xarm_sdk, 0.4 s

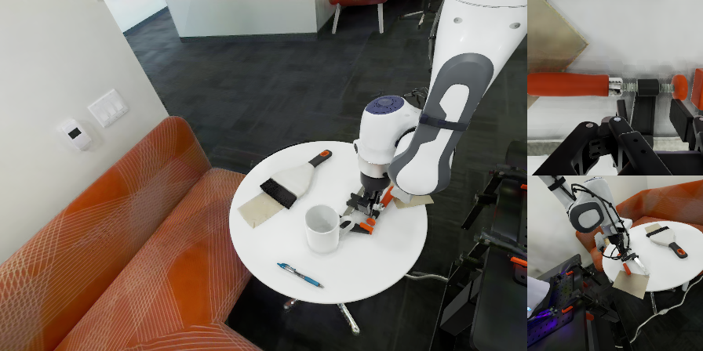R 456 45 39, -2 0 -100, 12 99 0, 46. Camera 354 528 718, 50 -48 -72, -82 -54 -20
arm.set_servo_cartesian([456.4, 44.7, 38.5, 179.9, -1.2, 173.0])
arm.set_gripper_position(440)

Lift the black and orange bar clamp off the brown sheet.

arm.set_servo_cartesian([460.1, 44.2, 18.5, 179.6, 0.1, 172.7])
arm.set_gripper_position(445)
